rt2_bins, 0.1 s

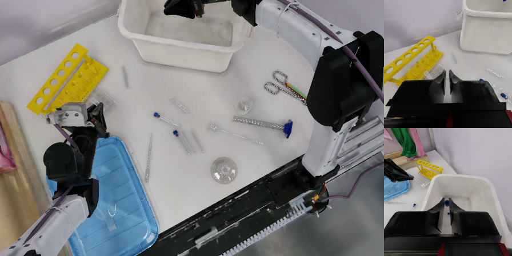R 540 -169 216, 48 85 -19, 87 -50 -2, 11. L 438 111 108, 86 -50 -14, -50 -87 1, 10. Camera 141 -27 741, 19 -9 -98, -47 -88 -1

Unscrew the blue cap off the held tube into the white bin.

0 128 128 128 128 128 128 255 128 128 126 128 128 128 255
